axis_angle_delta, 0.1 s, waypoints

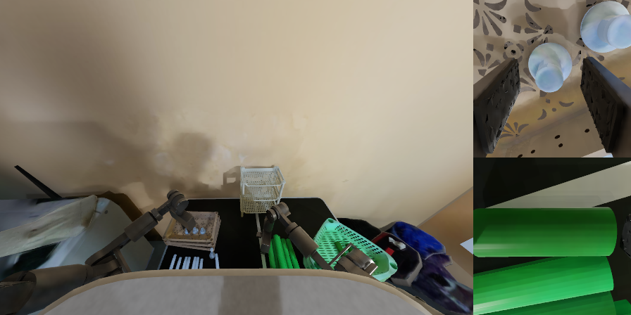R 443 -177 24, 0 0 -100, 96 -29 0, 93. L 496 310 112, 0 0 -100, -54 -84 0, 40. Base. Camera 54 -2 947, 83 0 -56, 0 -100 0

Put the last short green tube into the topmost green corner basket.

right position: -0.2 -0.1 -0.5; rotation: -0.32 0.94 -0.15 0.3; gripper: 9.3
left position: 0.0 0.0 0.0; rotation: 0.59 0.55 0.59 0.1; gripper: 4.0
base: 0.0 0.0 0.0
